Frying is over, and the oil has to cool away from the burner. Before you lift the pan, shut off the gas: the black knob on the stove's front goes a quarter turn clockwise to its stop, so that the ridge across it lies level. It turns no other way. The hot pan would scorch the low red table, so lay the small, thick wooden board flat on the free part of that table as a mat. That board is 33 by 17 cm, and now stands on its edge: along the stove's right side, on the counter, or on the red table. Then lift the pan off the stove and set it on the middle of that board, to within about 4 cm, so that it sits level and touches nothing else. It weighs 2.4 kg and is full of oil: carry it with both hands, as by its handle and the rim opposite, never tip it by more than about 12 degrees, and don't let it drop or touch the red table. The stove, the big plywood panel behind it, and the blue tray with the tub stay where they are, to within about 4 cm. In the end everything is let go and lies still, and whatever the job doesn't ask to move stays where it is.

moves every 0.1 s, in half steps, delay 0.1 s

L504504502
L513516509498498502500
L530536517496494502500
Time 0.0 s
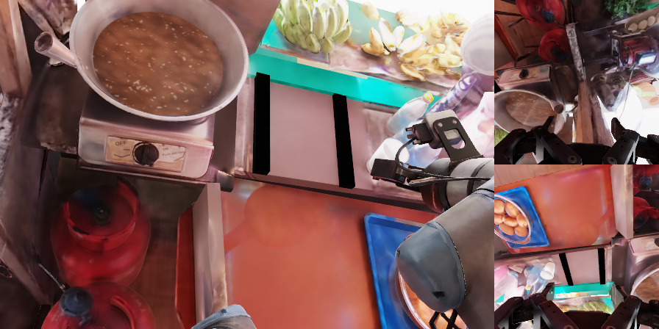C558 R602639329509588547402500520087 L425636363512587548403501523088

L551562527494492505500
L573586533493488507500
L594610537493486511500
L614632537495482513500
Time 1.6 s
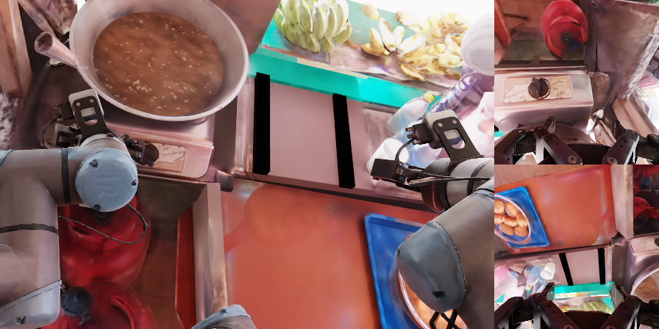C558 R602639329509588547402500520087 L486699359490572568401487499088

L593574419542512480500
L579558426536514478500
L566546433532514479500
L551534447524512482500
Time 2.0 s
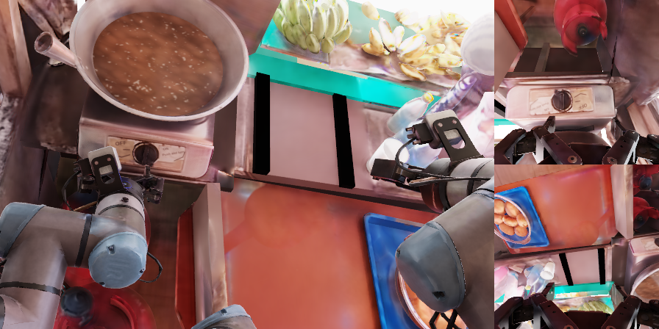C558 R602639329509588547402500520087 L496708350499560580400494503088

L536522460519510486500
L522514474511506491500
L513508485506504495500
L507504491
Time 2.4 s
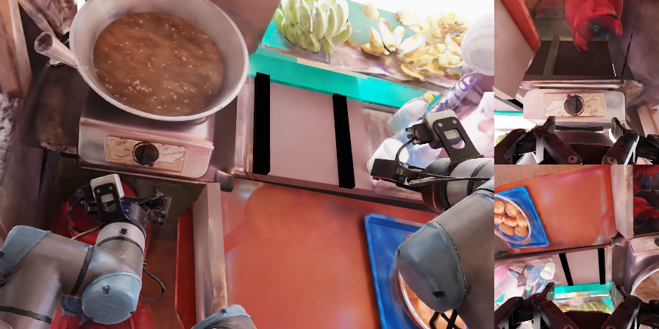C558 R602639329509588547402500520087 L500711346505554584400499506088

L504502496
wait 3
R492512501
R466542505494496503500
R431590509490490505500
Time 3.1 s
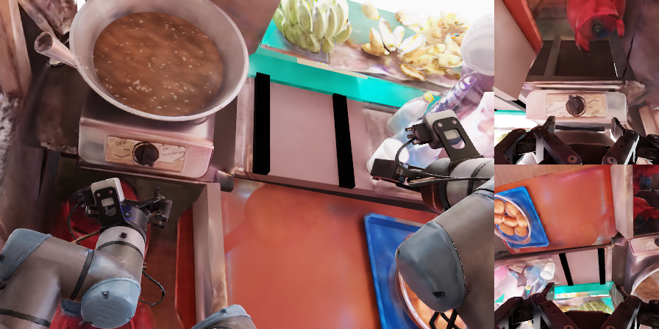C558 R602640329509588547402500519087 L501711345505554584400500507088

R386644507483484508500
R343694497477478510500
R367664495481482508500
R343690475476480506500
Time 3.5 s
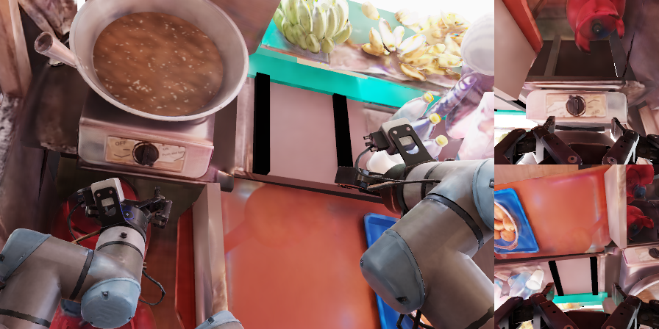C558 R588657330503591541401497513087 L501711345505554584400500507088

R327710452474476502500
R359672455480482502500
R347690432478478498500
R347694412478478496500
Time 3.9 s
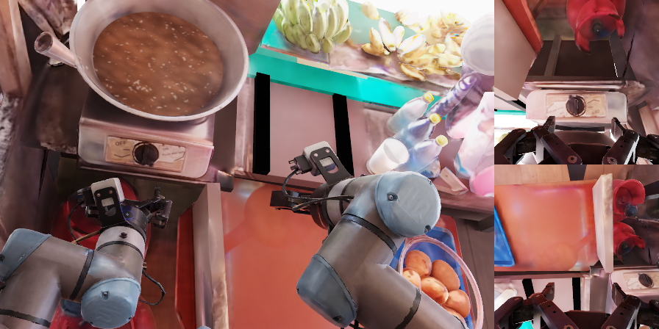C558 R572677326499594533400497505087 L501711345505554584400500507088

R380654425482482496500
R385652412482482496500
R403636413485484495500
R423612425487486495500
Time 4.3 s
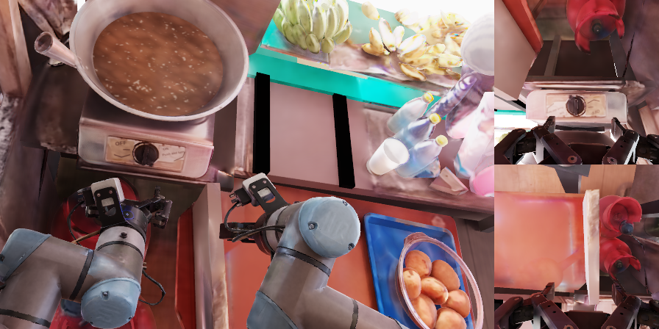C558 R554699316498597524400498497087 L501711345505554584400500507088

R447578445492490497500
R469548465496494496500
R484524481
R493512491
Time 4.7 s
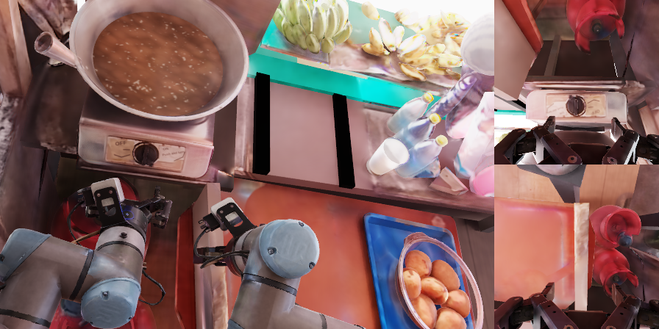C558 R548708309498598521400500493087 L501711345505554584400500507088

R496506496
hold
hold
hold
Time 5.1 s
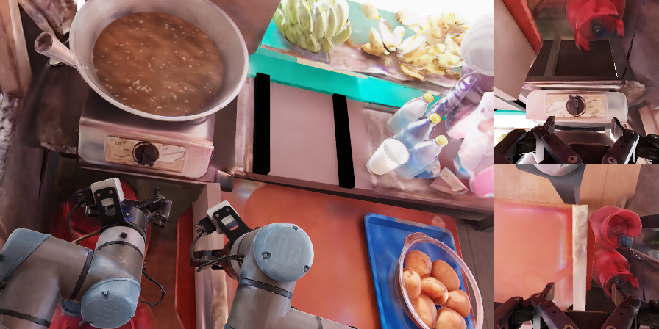C558 R547709309499598521400500492087 L501711345505554584400500507088

hold
hold
hold
R502510504500500500489 L503506510500500500468
R503522508500500500489 L508512519500500500468
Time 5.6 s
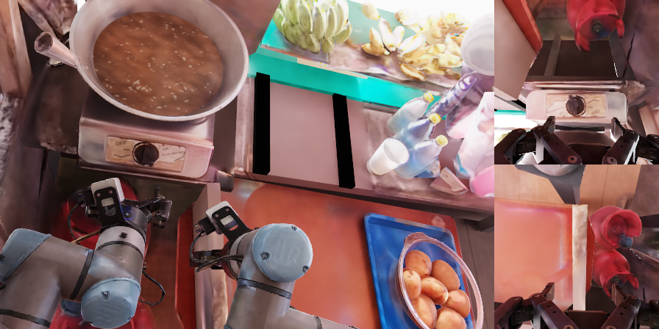C558 R547709309499598521400500492087 L501711345505554584400500507088

R503532512500500500489 L511516527500500500468
R501540514 L513520533
R501536512500500500494 L511518531502500500480
R501538512500500500489 L511520533502502500464
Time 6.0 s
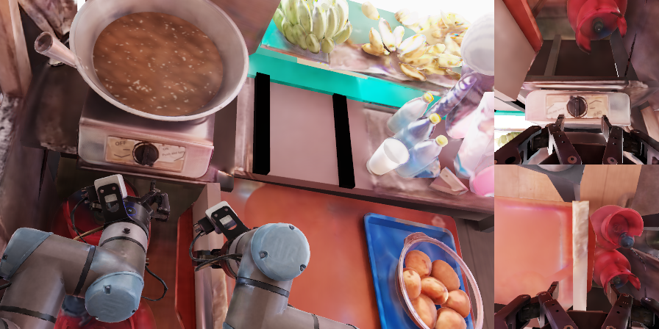C558 R548713310499598521400500492076 L502713348505554584400500507056

R501540512500500500489 L513520533502502500469
R501542514500500500489 L513522535500502500469
R501544514 L514524537500500500469
R501538512500500500495 L511520533500500500481
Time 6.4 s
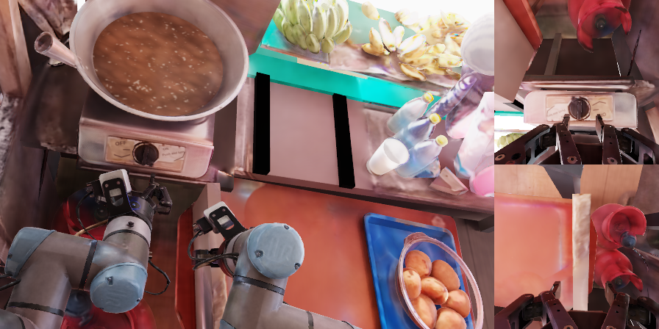C558 R548718312499598521400500492065 L504715352506554584400500507030

R499538510 L509520533
R499536508 L507520533
R499534508 L505520534
R499532508 L505520532
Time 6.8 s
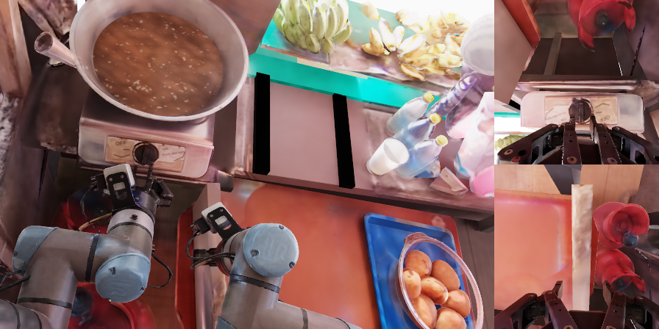C558 R548722313499598521400500493065 L505718356506554584400500507025

R501530506 L505518530
R501526506 L503518528
R500524504 L502516524
R500522504 L502514522
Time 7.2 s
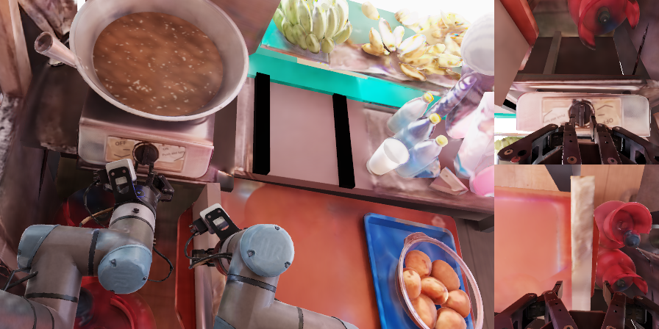C558 R548726314499598521400500493065 L505720360506553584400500507025

R500518504 L502512520
R498518504 L502510518
R498516504 L502510516
R498516504 L503510514
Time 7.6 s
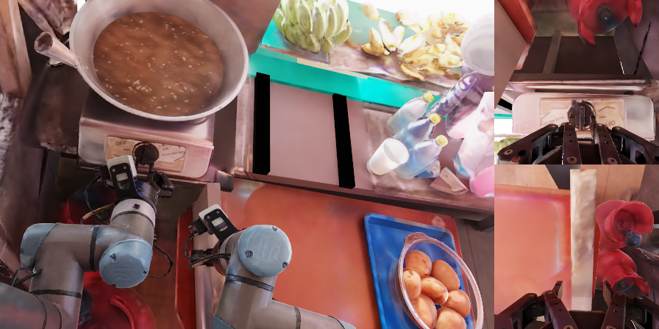C558 R548728314499598521400500493065 L505721362506553584400500507025

R500514502 L503510514
R500514502 L503508512
R500512502 L501508512
R500512502 L501506510
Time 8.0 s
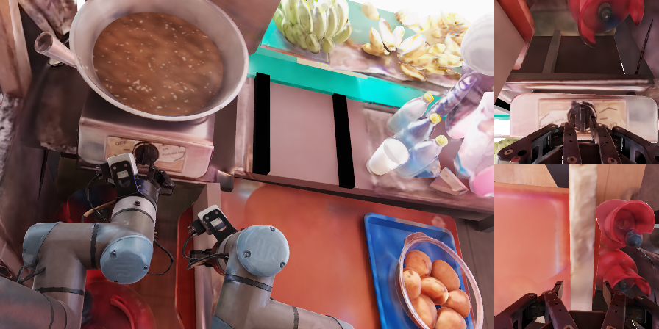C558 R548730315499598521400500493065 L505722364506553584400500507025

R500510502 L501506508
R500510502 L501506508
R500508502 L501506508
R500508502 L503506508
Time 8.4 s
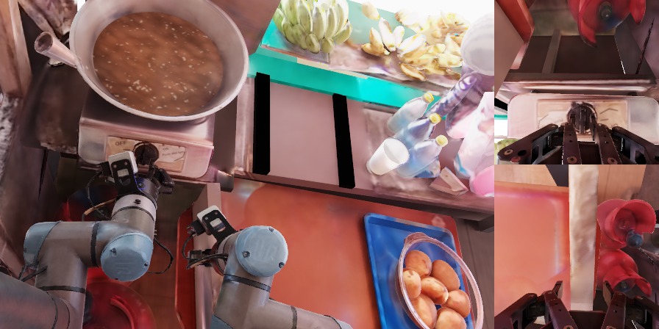C558 R548731315499598521400500493065 L505723365506553584400500507025

R500508502 L503504506
R500508502 L503504506
R500508502 L501504506
R500508500 L501504506
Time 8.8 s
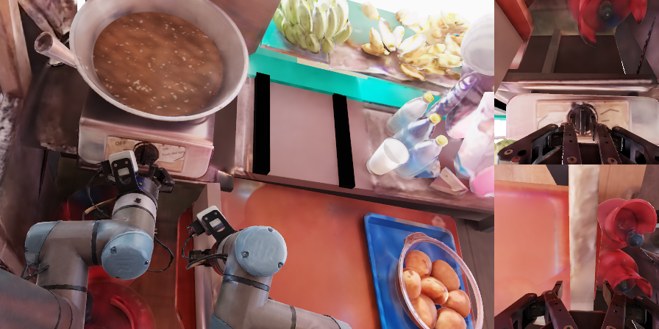C558 R548732315499598521400500493065 L506724366506553584400500507025

R500508500 L501504506
R500508500 L501504506
R500508502 L503504506
R500506502 L502504504
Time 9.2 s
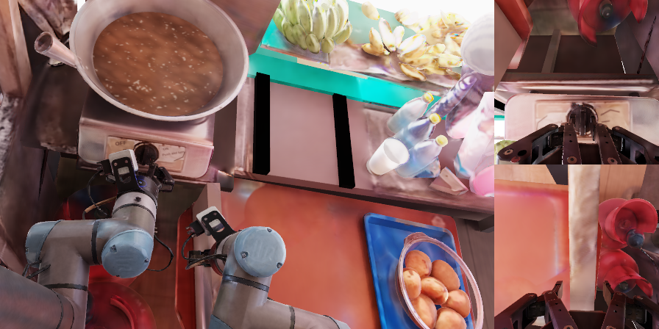C558 R548733315499598521400500493065 L506724366506553584400500507025

R498504502
R500502500
hold
hold
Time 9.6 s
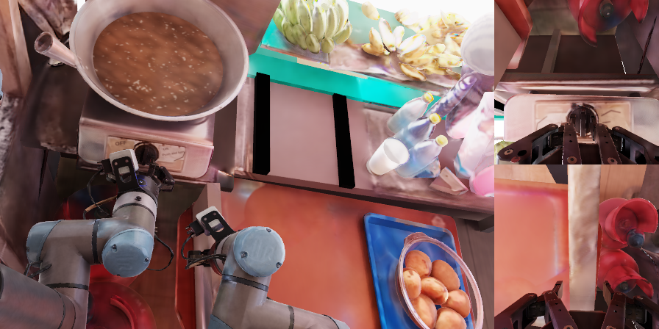C558 R548734315499598521400500493065 L506724367506553584400500507025

hold
R500498500500500500460 L500500502500500500488
R500498500500500500460 L500500504500500500488
R500498500500500500460 L500500504500500500488
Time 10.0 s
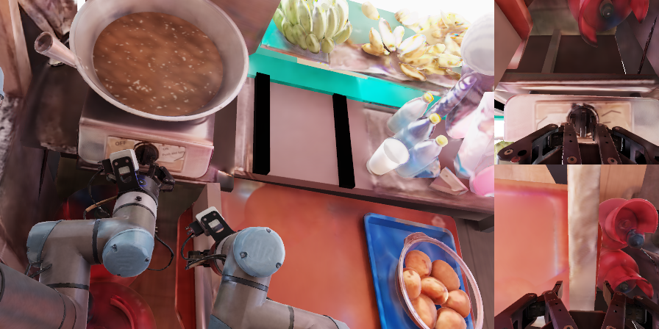C558 R548734315499598521400500493065 L506724367506553584400500507025

hold
R500500502500500500460 L500500502502516524500
R500500502500500500460 L500500500503530548500
R500496502500500500468 L500500500506552584500
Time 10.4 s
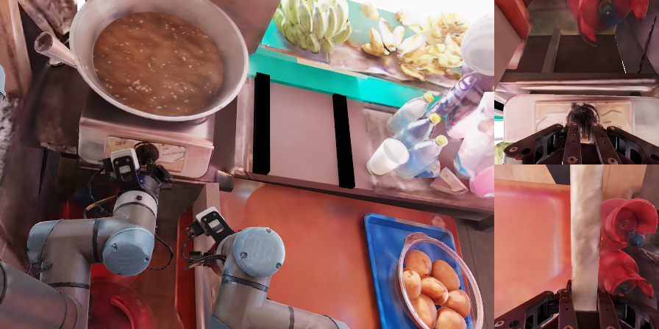C558 R548734315499598521400500493031 L506724367506553584401495510013

R500492502500500500468 L500500500508570610500
R500482502500500500468 L500498500508584630500
R500476502 L500498500509592642500
R500468502 L500498498510594648500
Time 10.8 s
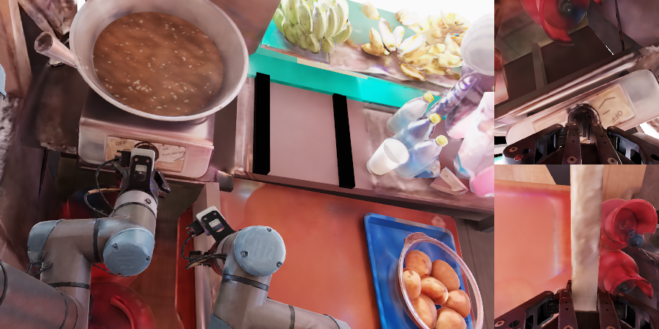C558 R548733315499598520400500493031 L506725367506554584421451537013

R500464500 L500498498510596650500
R500470500 L500498498509574618500
R500474500 L502498498509572612500
R500476500 L502498498508568606500
